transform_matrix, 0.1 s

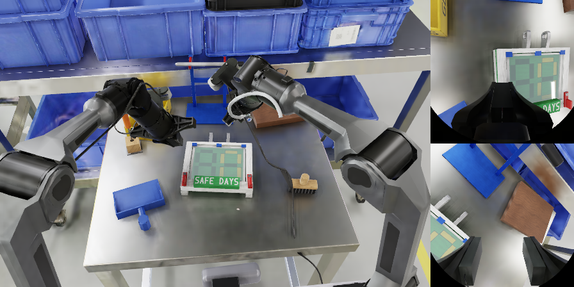R 435 -101 167, 59 -9 -80, 51 -73 45, 49. L 390 82 95, 23 -34 -91, -17 -94 31, 0. Camera -196 19 736, 67 -4 -75, -7 -100 -2
right matrix: 0.632 0.505 0.588 0.435 0.673 -0.734 -0.092 -0.101 0.385 0.453 -0.804 0.167; gripper: 0.049
left matrix: 0.957 -0.170 0.234 0.390 -0.082 -0.936 -0.341 0.082 0.277 0.307 -0.910 0.095; gripper: 0.000

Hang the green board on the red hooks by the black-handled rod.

right matrix: 0.481 0.510 0.714 0.465 0.815 -0.560 -0.149 -0.107 0.323 0.653 -0.684 0.201; gripper: 0.050
left matrix: 0.955 -0.172 0.240 0.390 -0.082 -0.936 -0.342 0.082 0.284 0.307 -0.908 0.097
